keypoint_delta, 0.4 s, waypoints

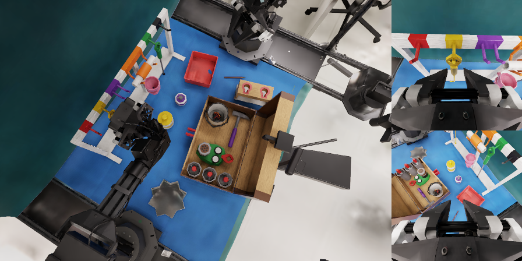R 120 610 456, -61 71 -36, -52 -1 86, 29. L -243 697 224, -77 48 43, 47 -3 88, 38. Camera 891, 0 97 25, 100 0 0

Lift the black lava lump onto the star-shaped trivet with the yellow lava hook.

R500501500502499496498500504 L491508502503502502497499495
